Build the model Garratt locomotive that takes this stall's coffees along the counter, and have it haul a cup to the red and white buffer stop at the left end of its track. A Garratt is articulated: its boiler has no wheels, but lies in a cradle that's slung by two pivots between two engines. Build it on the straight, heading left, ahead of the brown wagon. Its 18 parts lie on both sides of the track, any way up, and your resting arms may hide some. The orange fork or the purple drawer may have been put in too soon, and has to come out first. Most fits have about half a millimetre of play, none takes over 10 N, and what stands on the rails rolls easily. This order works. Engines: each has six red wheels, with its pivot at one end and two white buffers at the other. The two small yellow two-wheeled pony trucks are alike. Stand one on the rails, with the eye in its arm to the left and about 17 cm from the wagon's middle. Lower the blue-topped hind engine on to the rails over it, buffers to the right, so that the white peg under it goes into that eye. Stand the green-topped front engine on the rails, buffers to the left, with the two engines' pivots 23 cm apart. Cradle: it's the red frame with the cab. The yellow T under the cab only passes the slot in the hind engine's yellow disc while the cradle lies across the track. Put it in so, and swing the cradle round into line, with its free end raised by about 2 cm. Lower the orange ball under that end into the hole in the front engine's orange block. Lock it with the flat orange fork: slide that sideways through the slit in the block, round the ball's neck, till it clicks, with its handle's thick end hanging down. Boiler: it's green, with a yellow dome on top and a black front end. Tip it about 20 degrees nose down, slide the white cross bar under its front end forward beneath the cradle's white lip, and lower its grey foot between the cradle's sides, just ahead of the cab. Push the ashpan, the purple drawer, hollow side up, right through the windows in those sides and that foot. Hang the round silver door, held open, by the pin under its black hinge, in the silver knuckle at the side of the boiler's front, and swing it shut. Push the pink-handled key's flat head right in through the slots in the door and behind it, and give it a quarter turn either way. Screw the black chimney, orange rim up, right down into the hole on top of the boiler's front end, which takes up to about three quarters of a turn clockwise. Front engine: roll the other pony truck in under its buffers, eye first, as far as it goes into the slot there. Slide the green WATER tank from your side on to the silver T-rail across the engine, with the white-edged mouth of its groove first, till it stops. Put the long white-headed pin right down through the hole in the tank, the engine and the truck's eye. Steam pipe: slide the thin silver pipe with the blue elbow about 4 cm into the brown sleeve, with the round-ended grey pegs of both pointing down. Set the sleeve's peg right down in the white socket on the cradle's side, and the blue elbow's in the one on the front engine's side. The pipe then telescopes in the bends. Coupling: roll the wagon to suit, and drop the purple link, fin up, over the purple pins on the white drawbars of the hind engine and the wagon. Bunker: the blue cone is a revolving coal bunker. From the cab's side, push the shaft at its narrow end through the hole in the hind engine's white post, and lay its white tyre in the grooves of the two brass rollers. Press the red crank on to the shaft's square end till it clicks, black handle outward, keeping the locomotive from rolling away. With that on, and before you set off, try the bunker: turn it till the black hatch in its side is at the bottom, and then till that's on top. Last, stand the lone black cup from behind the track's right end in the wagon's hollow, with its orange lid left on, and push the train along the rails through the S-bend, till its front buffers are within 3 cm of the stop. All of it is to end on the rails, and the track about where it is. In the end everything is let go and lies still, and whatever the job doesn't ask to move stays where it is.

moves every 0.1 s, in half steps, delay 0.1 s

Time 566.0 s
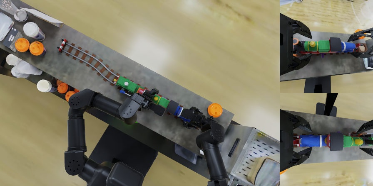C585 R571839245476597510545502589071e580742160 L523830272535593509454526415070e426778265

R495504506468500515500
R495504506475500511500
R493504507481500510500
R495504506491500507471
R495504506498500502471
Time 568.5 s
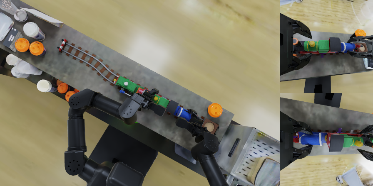C585 R571839247492591541543466584048e585743145 L523830272535593509454526415070e426778265

R498498498523500488500
R498498498523500488500
R496498498523500488500
R496498498523500488500
R496500498525498489500e514526467
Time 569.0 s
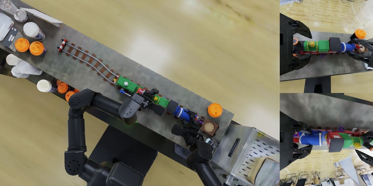C585 R572838248502580559538444574048e588746137 L523830272535593509454526415070e426778265

R496500498525498489500e513530469
R498502496523500490500
R498502496517500492500
R498502498513500493500
R498502498506500497524
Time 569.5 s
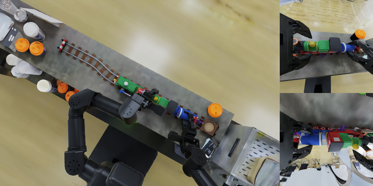C585 R572838248508568573532429563048e590750132 L523830272535593509454526415070e426778265

R498504498502500500524
R498502498500500500520
R498500500500500500509
hold
hold
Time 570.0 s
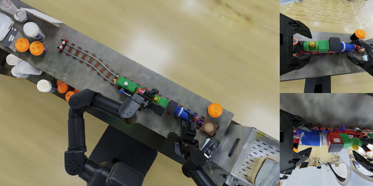C585 R572838248508567574531428562071e590751132 L523830272535593509454526415070e426778265

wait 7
R500500498493500505500
R500500498485500508500
R504496504479502512500
R501494506472500513500
R501492506470500513500
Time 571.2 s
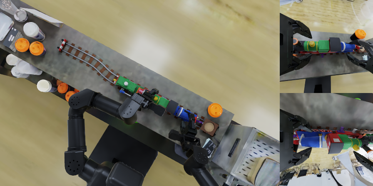C585 R570840246503577564537440571071e589749134 L523830272535593509454526415070e426778265

R503492506470500513500
R501494506470500515500
R503494506470502515500
R501496506470500515500
R501498506470500515500
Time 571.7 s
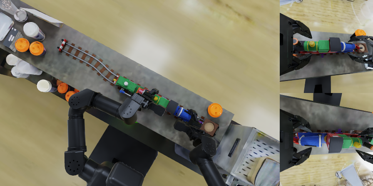C585 R570839246491591540543468584071e586743144 L523830272535593509454526415070e426778265

R504500504470502515500
R502502504470500515500
R500502504468500515500
R500502502468500515500
R500502504470500515500
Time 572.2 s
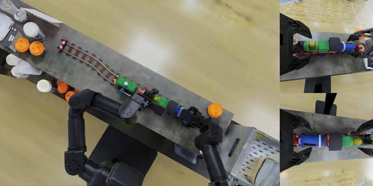C585 R569838246477596513546499589071e581743159 L523830272535593509454526415070e426778265

R500504504468502517500
R500506504474502513500
R500506504481500510500
R500504500489500505470
R500504502496500502470
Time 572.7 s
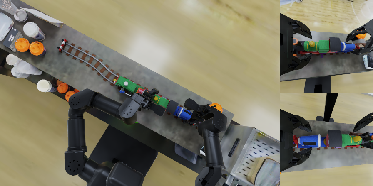C585 R569838246466594492545524586069e576748172 L523830272535593509454526415070e426778265

R500502500500500500475
R500500500500500500489
R500500500500500500492
R502500498500500500492
R502500498500500500492
R502500500504500498490
R502500500509500495490
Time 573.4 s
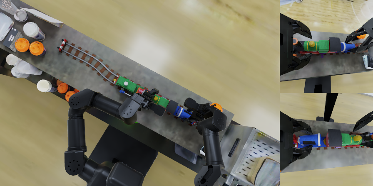C585 R569838246466594492545524586050e576749172 L523830272535593509454526415070e426778265

R502500500517500492490
R502500498521500488490
R504500496523500488490
R505500494523500488490e526492444
R505500494521500488490
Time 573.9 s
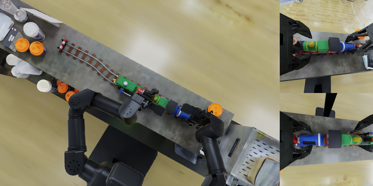C585 R569839248475596508546505589050e579744164 L523830272535593509454526415070e426778265

R503500494521500490490
R503500494521500490490
R503500494521500488490
R503500494521500488490
R503500494521500488490
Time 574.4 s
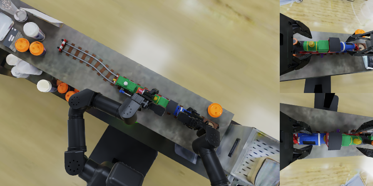C585 R569839248485595528545481587050e584743152 L523830272535593509454526415070e426778265

R503500494521500488490
R503500494521500488490
R503500494521500490490
R502500496523500490490
R502500496523500488490
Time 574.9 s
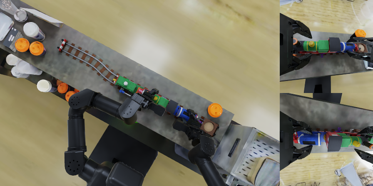C585 R570838248495588547542459581050e587745143 L523830272535593509454526415070e426778265

R502500496521502488490
R502502496521502490490
R502502496521500488490
R502502496517500492490
R502502496513500493490e508522481
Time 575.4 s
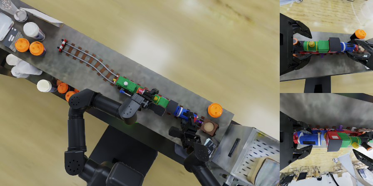C585 R570838249503577564537440571050e589748136 L523830272535593509454526415070e426778265

R502504496506500497523
R500504496502500500523
R500502498500500500519
R502500500500500500508
R502500500
